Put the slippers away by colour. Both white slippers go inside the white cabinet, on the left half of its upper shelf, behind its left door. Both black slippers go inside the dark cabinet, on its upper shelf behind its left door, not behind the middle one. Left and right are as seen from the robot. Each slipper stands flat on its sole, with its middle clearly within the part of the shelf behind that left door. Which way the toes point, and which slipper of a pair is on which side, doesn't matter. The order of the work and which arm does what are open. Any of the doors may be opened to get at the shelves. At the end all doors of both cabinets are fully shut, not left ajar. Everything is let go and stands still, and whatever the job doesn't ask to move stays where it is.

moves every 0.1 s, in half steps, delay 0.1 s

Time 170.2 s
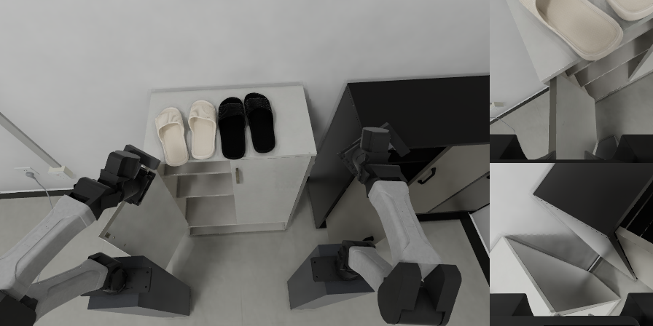C560 R572692365519566573565547441032 L414699338500581559588529462033

R427504547518510527500 L554450598540530531500
R427506545518510529500 L556450594540528533500
R425506545518508529500 L558448592540526535500
R423506541516508529500 L561446588540526535500
R421502541516506531500 L563444586540524535500
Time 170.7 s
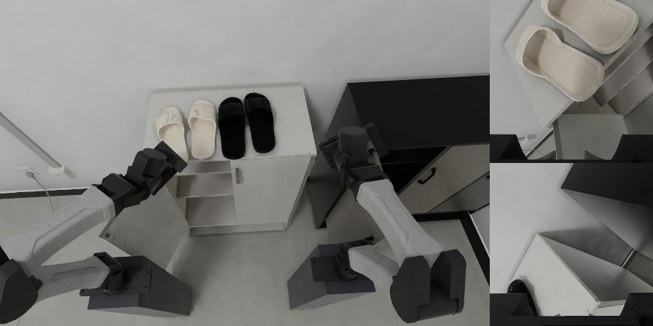C560 R554689373508555583554568450032 L425697352498568573567556450033

R419500537516506533500 L563442582540522535500
R420500535516506533500 L565442580540522537500
R420502533516506535500 L565442574540520539500
R420500531516506535500 L568442572540518539500
R420500529514506537500 L570442571540516539500
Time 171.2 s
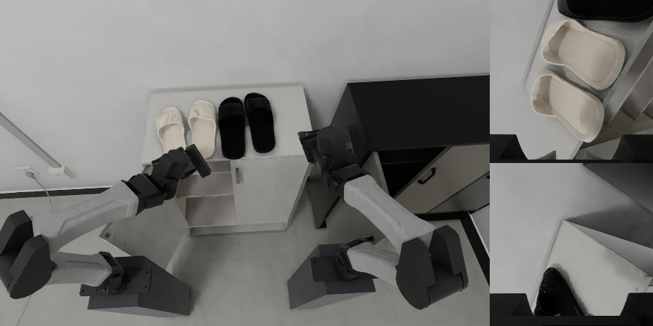C560 R537685379497544590538583460032 L436693362496553585541578453033

R418498529514504537500 L570442569538514540500
R418498531512504537500 L570442571538512540500
R418498533512504539500 L572442571535510542500
R431508546506504530500 L557454578528506532500
R448508557502504524500 L541466577521504521500
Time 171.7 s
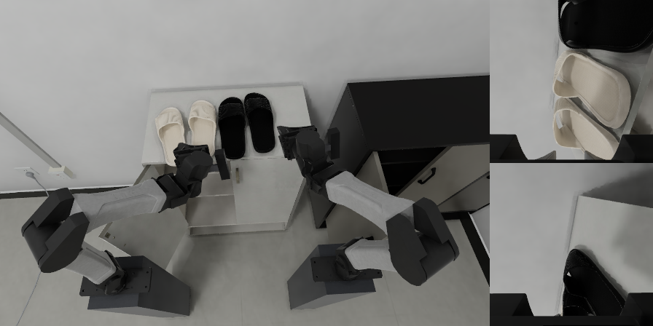C560 R521684383488535593518593468032 L447690373493537593512593464033

R462504562501504518500 L527474572515502513500
R466494556503504514500 L518480565511502509500
R469494548503502512500 L516486559510500507500
R472504538501500508500 L517490551508502504500
R478512535500500506500 L519492545506502504500
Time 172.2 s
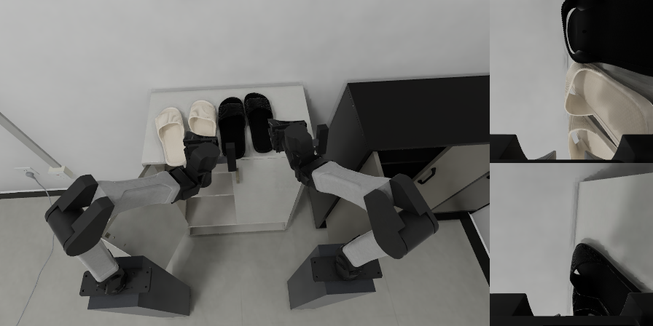C560 R515685390486533594509594468032 L451688381491531595503595470033

R480514529 L518494539504502502500
R482514527 L514494539
R482514529 L512496537
R484516529496498502500 L512500539
R486518527 L514502535
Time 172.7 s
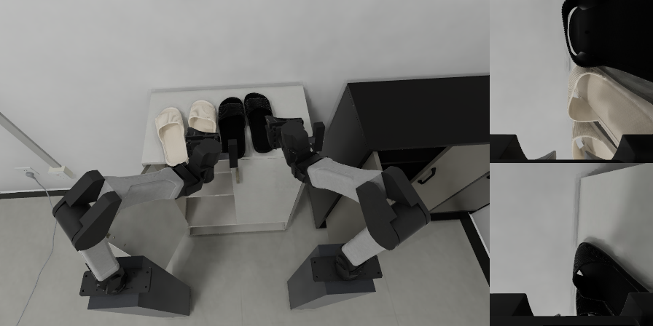C560 R512685394486531594506595469032 L451688385490529595500596471033

R491518521 L514500531
R491518517 L514498527502506496500
R491518515 L516496525502506496500
R491518513 L516496525502504496500
R491518513496496498500 L515498523
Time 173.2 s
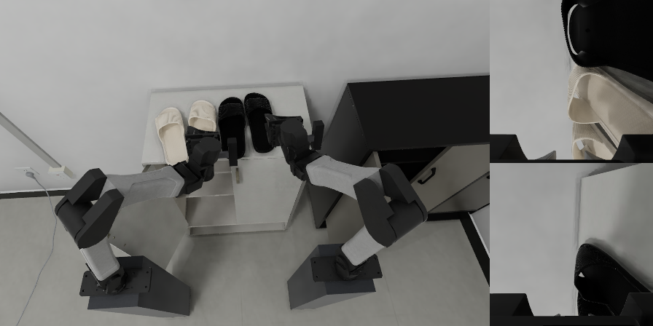C560 R512685396487531594505595469032 L451688387489529595500596471033

R489520513494496498500 L513498519
R491518509 L507500510
R494510506 L504500504
R498506500
R500506500
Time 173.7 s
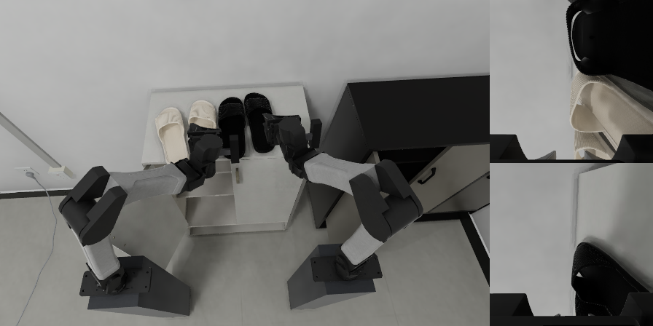C560 R511687397485533593506595468032 L453688389491528596501596472033

R502508500
R502508498
R502508498
R502506498
R500506498
R502506498
R502506498
R500504498
R500504498
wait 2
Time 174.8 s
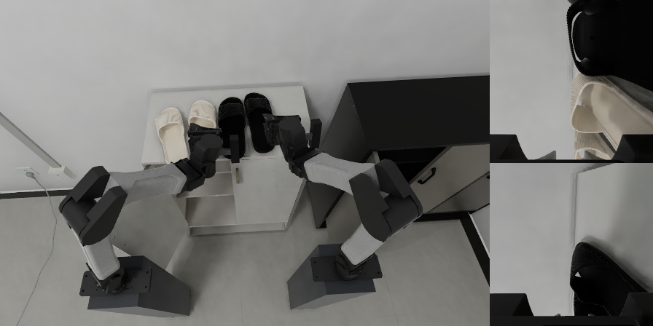C560 R511687397485534593506594467032 L453688389491528596501596472033

hold
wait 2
R495502510 L499504510
R491506519 L499508520498500500500
R483516545 L495516546
R478524565498500500500 L494520566496502500500
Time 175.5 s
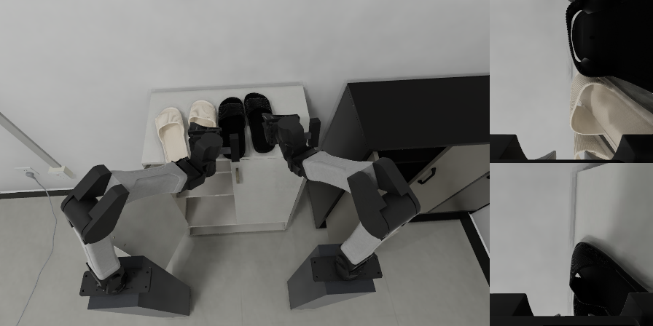C560 R510688399485534593507594467032 L453689390491528595501596472033

R482520563 L496520564
R489510547 L499514546
R494502530 L506508528
R497500518 L511502515
R499498510 L509498509
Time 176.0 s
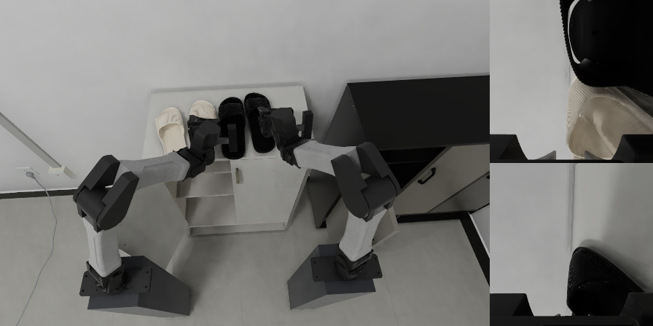C560 R507692409486536592507593465032 L451693401490531595501595469033

R500498504 L504498504
hold
R500498504
R500498504
R499502514 L501500512
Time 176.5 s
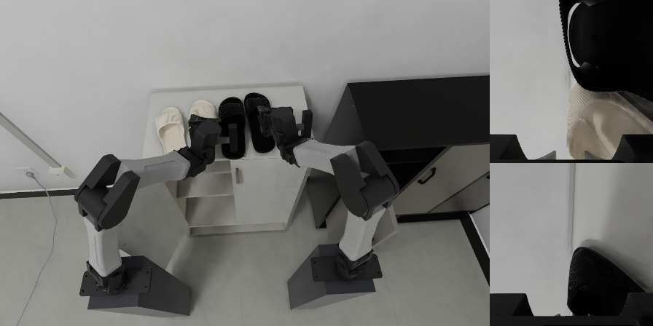C560 R507692409486536592507593465032 L452693402491531595501595469033

R496502526 L500504524
R493504540 L498508536
R491502546 L495512544
R492498534 L496510532
R495498520 L501506520
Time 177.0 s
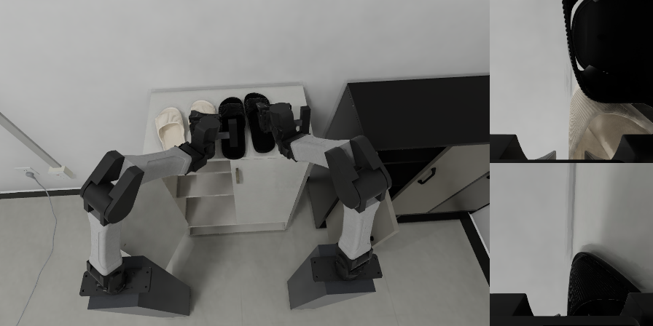C560 R506694416486536592507593464032 L451694408491530595501595470033

R497496508502498502468 L504502506498502500467
R498498504502498500468 L508500503498502500467
R498498502502498500482 L504502500498500500481
R502506500500500498495 L502502498498500502494
R504510498 L502500498498500502494
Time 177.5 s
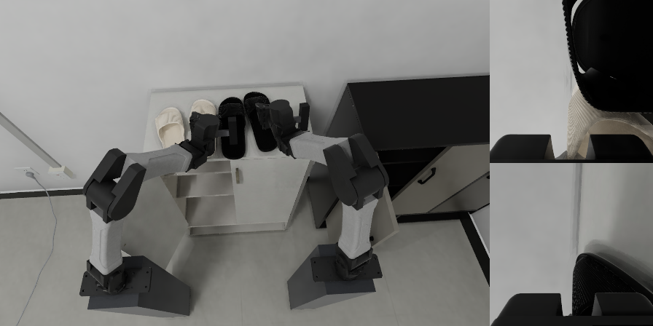C560 R505693418485534593506594466004 L451695410492530595501595470006

R502510498 L502498498498500500495
R502510498
R504510498
R504508498 L500500496
R504508498 L500500496
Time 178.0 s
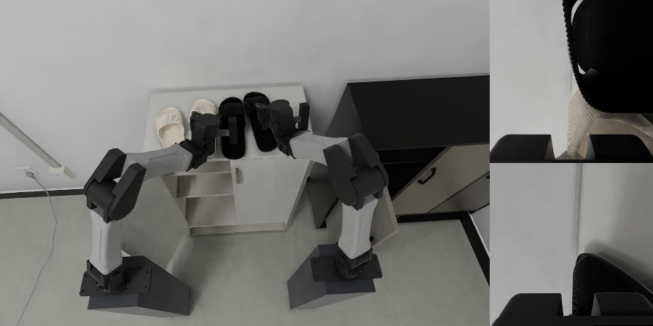C560 R505693418485534593506594466004 L451695410492531595501595469005

R502510498
R502496498500500500496 L500492498502500500495
R502484498502500500496 L500486498
R505448486510500503496 L500466494506500500495
R506414474516500503496 L501448490510500501495
R508380462522500505496 L501420480514500501495
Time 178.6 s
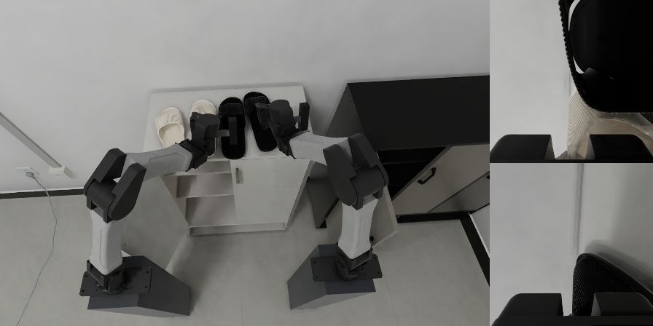C560 R505693418485534593507594467004 L451695410491531595501595469005

R507346454530500508497 L500392472518500501495
R506352468527502510497 L500396472518498499495
R528366470525500510497 L496386466520498497495
R548392467522500507497 L490390461520496499495
R556412466518498507497 L487400459518496501495
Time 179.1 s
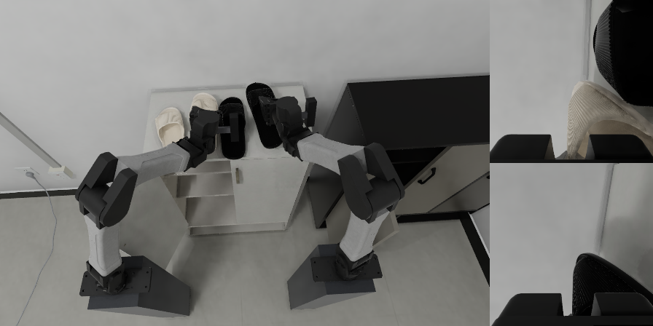C560 R508680413484526595507597475004 L453685408494526596500596474005

R572420471516496507497 L489420445518496501495
R576424473516494507497 L490442433516498501495
R574430469516490507497 L491462427514498499495
R572436467516490507497 L493472425514498495495
R568442464516488507497 L493470427517498491495
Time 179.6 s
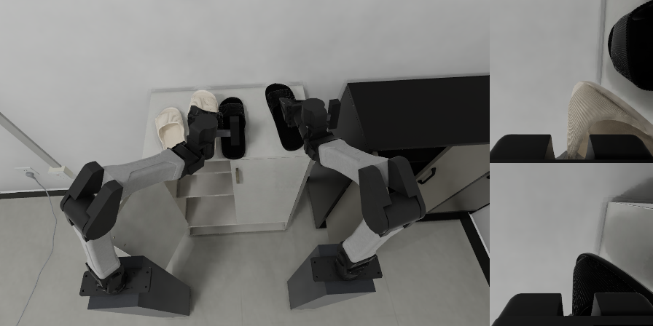C560 R526677409486526596509596475004 L455675399496521598498598479005

R562442464518488507497 L491468427519498487495
R534436470520488507497 L487462447519498487495
R524430473522488507497 L485464455519496485495
R520426475522488507497 L484466463519496485495
R522426473524490508497 L482472461517496487495
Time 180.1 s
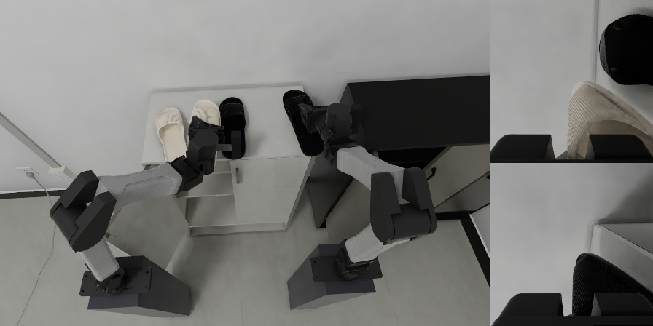C560 R539681406484529594509596472004 L456676389499518598498598482005

R528426476524494506497 L486474461515498487495
R521428479522494505497 L486472465515498487495
R511428481522492505497 L486470469515496487495
R507428482522492505497 L484468473515496487495
R505432482522494505497 L484470473513496489495
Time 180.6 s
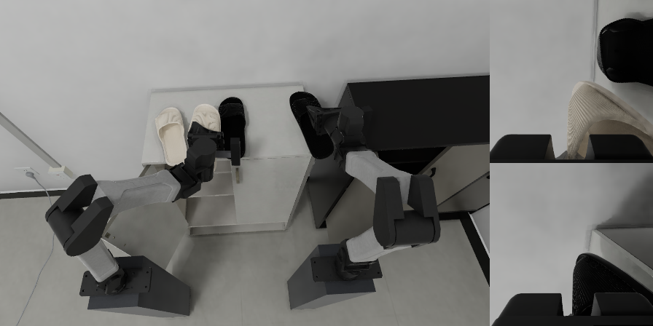C560 R546680403483528594509596473004 L457676385500517599499599483005

R505434484522494505497 L484472473513496489495
R503432484522496505497 L484472475513496489495
R503430486522496505497 L483474477513496489495
R501428486522496505497 L481474479513496489495
R497428488522496505497 L481474481513494489495
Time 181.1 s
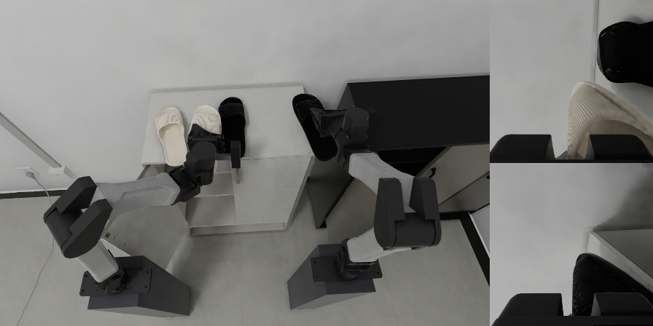C560 R548681402482528594509596473004 L457676383501516599500599484005

R495430490522496503497 L483472481511494489495
R493430490522496503497 L483470483511494489495
R493430492522496503497 L483472483511496491495
R493430492522498505497 L483472485511496489495
R494436494520498505497 L485474487511496491495
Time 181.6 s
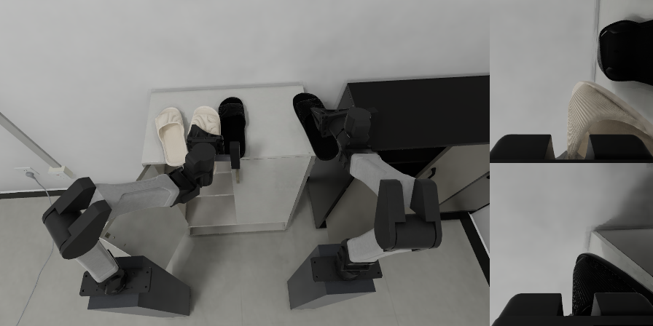C560 R549679402481526595509596475004 L456676382500515599501599485005

R496454496514500503497 L492482494508498493495
R496480498506500502497 L496492498
L500502498
R500508502 L500504500
R500508502
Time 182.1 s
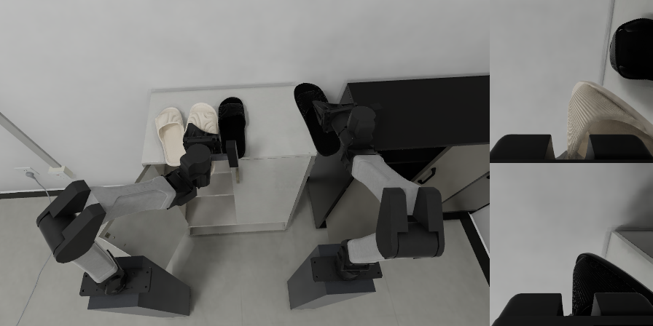C560 R548671401480517596509598484004 L455673381500510600506599490005

R500508502
R500508502
R502508502
R502508502
R502508502
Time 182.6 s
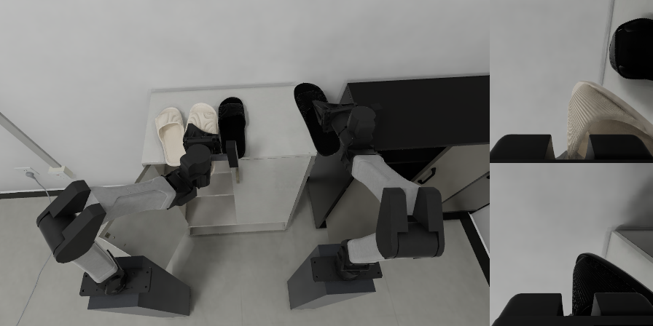C560 R548671401480517596508598484004 L455673381500510600506599490005

R502508502
R502508502
R502508500
R502508500
R502508500
R500506500
R500506500
R500506500
R500506500
R510508497 L500504494
R522510493 L501506486
R547516483 L504514468500502496495
R570518472 L507516450502504494495
R576514465 L506510442505504488495
R569498458506494496497 L502504440507502484495
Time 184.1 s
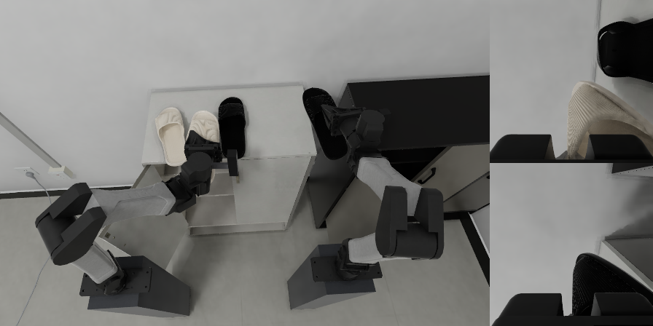C560 R558676400484521596505598479004 L456677376503512599502599488005

R559486454510490495497 L498500440509502481495
R553480451514490493497 L496502440509502479495
R555478451515490491497 L496504440509502479495
R555480449515490489497 L496506440507502478495
R555476451517490489497 L496506442507502478495
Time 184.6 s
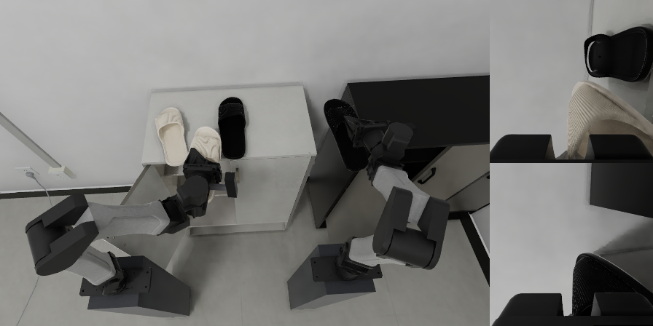C560 R575680393487524596502597476004 L457681363509510599505599489005

R553476449517492487497 L494508441505502478495
R551478447517492487497 L492512443505502478495
R549478447517492485497 L490514443505502480495
R550476445519494485497 L487522447503504482495
R550478443519494485497 L485526451501504482495
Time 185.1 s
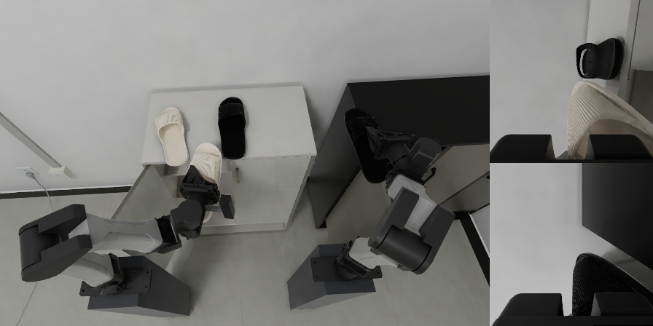C560 R591682384491523597500597477004 L457686351516509598509599490005

R548478445517494483497 L485528455501502482495
R548480443517494483497 L484536465499502486495
R546484443515494483497 L484544475497500490495
R544492443513496483497 L481552483492500494495
R544502441511496485497 L480562493490498497495
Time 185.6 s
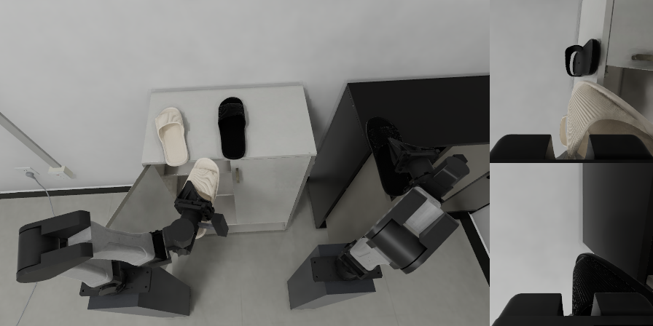C560 R606682373497518598500598482004 L454693343521510597511599488005

R542510441509498487497 L482570499488498503495
R542516441507498486497 L484574503488498505495
R536526440505498488497 L481572513488498505495
R534532440505498488497 L477568523488496503495
R530536442505500488497 L476564527486494503495
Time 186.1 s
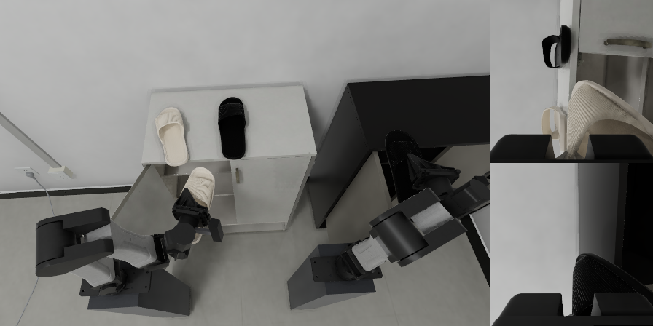C560 R617685362504516599500599484004 L450704342519516597505598482005

R525550450503500490497 L478560531488494501495
R521558459501498490497 L478558537488494501495
R518562467499498490497 L478556539488494501495
R513566489497494490497 L477552543488492499495
R509568509495492490497 L481546545490492497495
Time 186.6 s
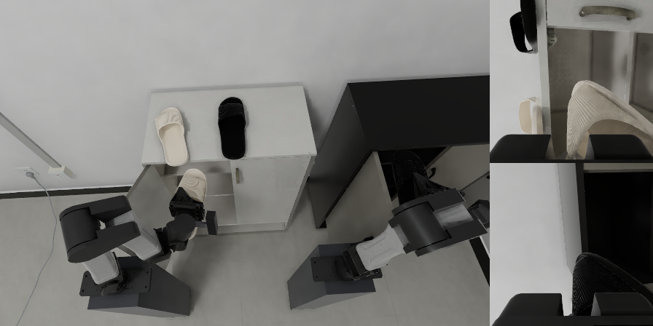C560 R625698352509520598494598481004 L442716349511526596500597474005

R509568521495490490497 L485544547492492497495
R513560541495490486497 L491540552494494496495
R520550557497488480497 L492538556494494496495
R530542568498490476497 L492536558496494496495
R531536574500490476497 L490536558496494498495
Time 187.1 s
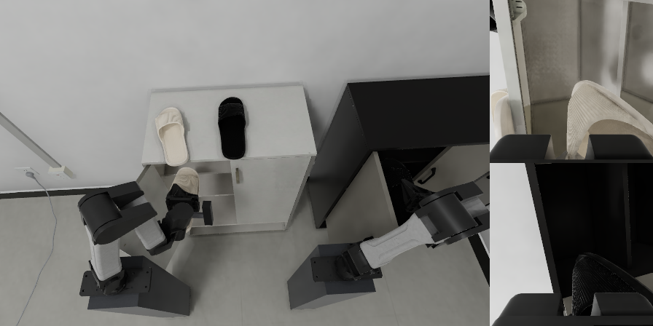C560 R624714356502526596488596474004 L434725356502533594500594467005

R529536576499492478497 L488538557496496500495
R525536578501494482497 L486538557496496500495
R521536579501496484497 L486540557496498500495
R519536581503496486497 L490542559496498500495
R521532581505498488497 L490542559
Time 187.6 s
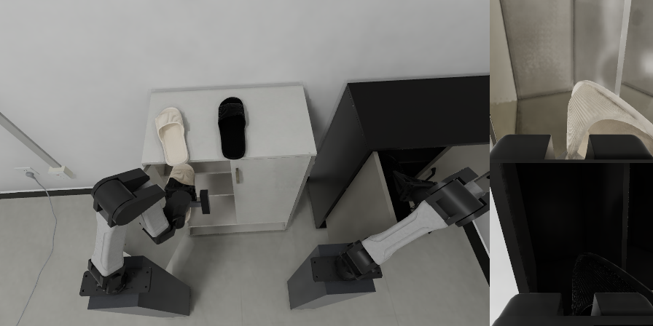C560 R625726370496530595494595470004 L429732366496537593500593463005

R519532583505498488497 L494542562498500500495
R517530585505500490497 L498544562
R513530583505500490497 L502544562
R511532585505500490497 L504544562
R511534585504502492497 L504546564
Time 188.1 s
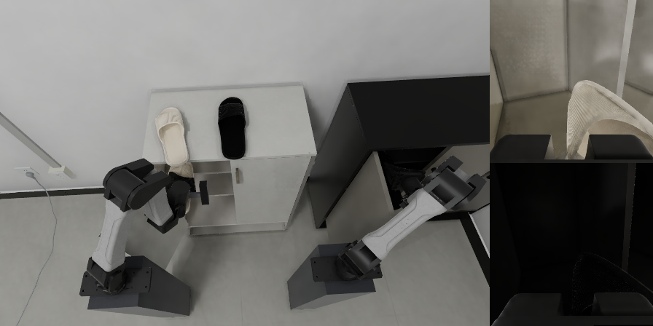C560 R625736384493532595496595468004 L426739376493538592500592462005

R513534583504502492497 L506544565
R511534585504504492497 L506542563
R513532587506504492497 L506540561
R510530591506504492497 L504540558502504498495
R511518573508504493497 L501536546
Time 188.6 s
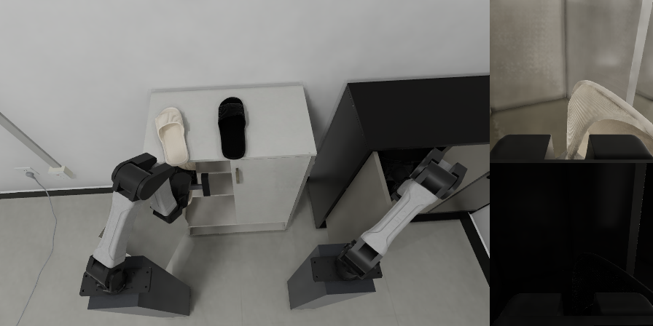C560 R624747399493533594497594466004 L426745387493537593501593463005

R511504549508504493497 L500530528
R512494529506504494497 L501524516
R515488519506502494497 L503522510
R515486519508502493497 L501522510
R511488517508500493497 L499522508
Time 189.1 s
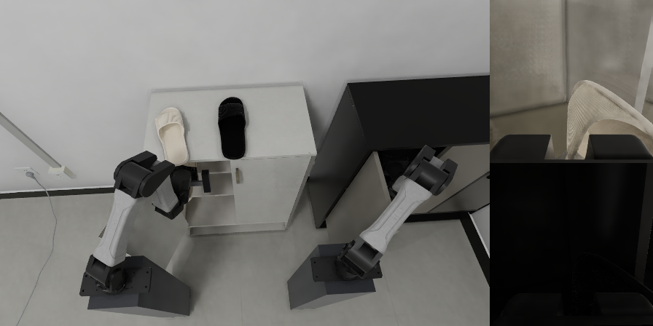C560 R624750405494533594497594466004 L426747391494536593501593464005

R509490515506500494497 L499520508
R509490515506500494497 L500516506
R507488512506500494497 L500508504
R505494522506500494497 L499506516502500500495
R500502530506500496497 L498506528504500500495
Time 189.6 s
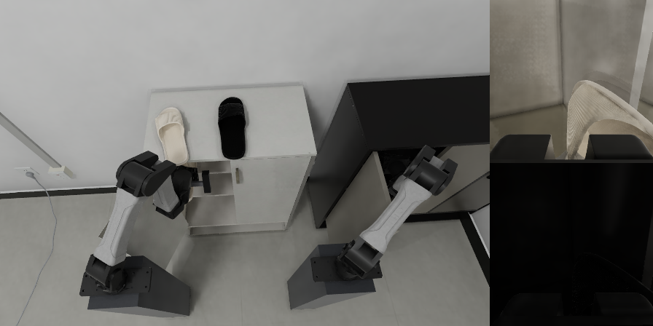C560 R625749406494532595498595468004 L426750392495538593501593462005

R495508554506500498497 L497508554510500501495
R491510574508500501497 L495508572512500501495
R491510586510500503497 L497506586516500501495
R494506566508502503497 L498500564512500501495
R494506564508504504496 L500496562514502503495
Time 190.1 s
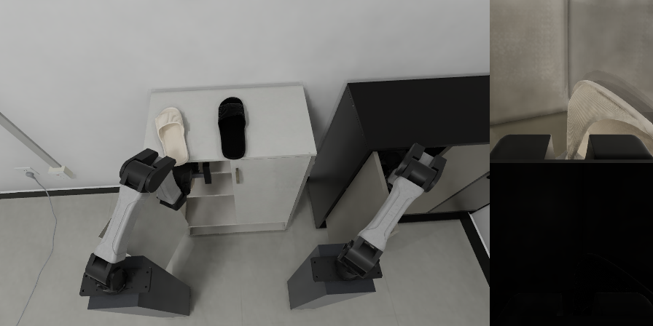C560 R625750419494525597501597475004 L424752405494531595502595469005

R498508566508504504496 L502496566514502503495
R501508554506504504496 L503498554512502503495
R498508534 L500498534508502503495
R497510512 L499502510
R502514502 L502506502
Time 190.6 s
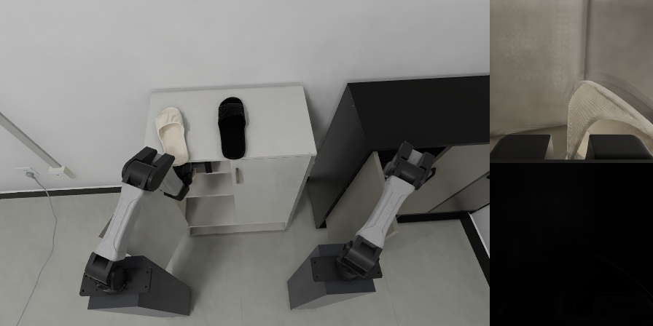C560 R624749430494518598500598482004 L424751416493522597501597478005

R502514500 L502506500
R502514500496502502526 L502506500500502500525
R500514500496502502526 L502506500500500500525
R500514500496500502523 L500506498500500500522
R498512498 L500504498
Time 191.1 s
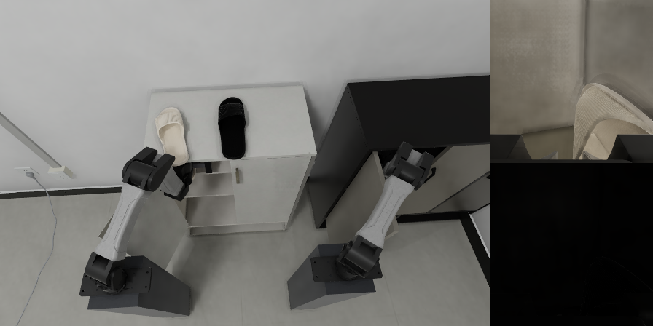C560 R624749431495518598500598482030 L425751416494522597500598478030

R496512498 L498506496
R496514496 L498508496
R496514496 L498508496
R496514496 L498506496
R496512496 L500504498
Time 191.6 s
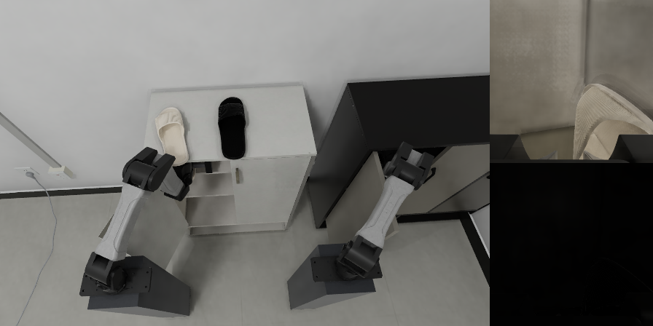C560 R625749431495518598500598482031 L425751416494522597500598478030

R500496494498498500500 L502492496500498498500
R503480492502496496500 L504480496502496496500
R504466466500496494500 L504472468498494496500
R506456438496496494500 L506466440492494496500
R505440418495494492500 L505454418490494493500
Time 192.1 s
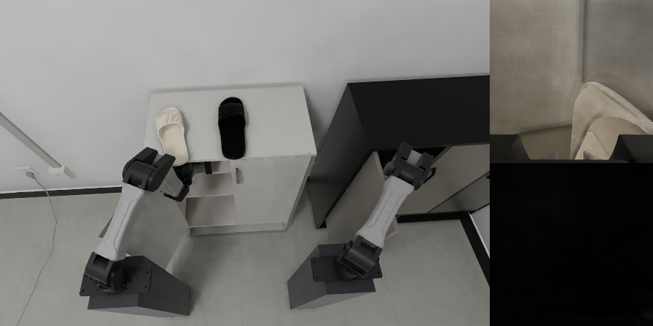C560 R623752428494522597498597478031 L424753413494524597499597476030

R520418441505494488500 L512440443499494492500
R527406450509494485500 L513432451503494490500
R517414451509494485500 L507438452503494490500
R504430444505494486500 L502446444499494492500
R503440448505494488500 L503450450501494492500
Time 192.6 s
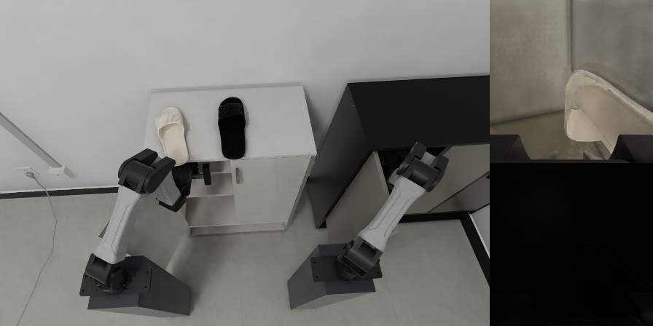C560 R624748415494528596497596472031 L425749400493532595499595468030

R507444460507494488500 L506452464503494492500
R508442468509494489500 L504456472503494492500
R508440474509494489500 L504458476504496492500
R506440476509494489500 L501460478504496494500
R505440480511494489500 L503460478504496494500
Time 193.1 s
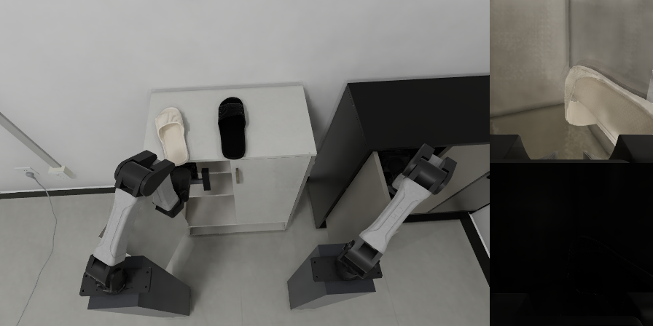C560 R624746407494530595497595470031 L425747393493535594500594465030

R507442480509494489500 L505458482504496494500
R507444480509496489500 L507456484506496492500
R507446484509496489500 L505458490506496492500
R507448486509496491500 L503464488504496494500
R507450490509496491500 L503466488504496494500
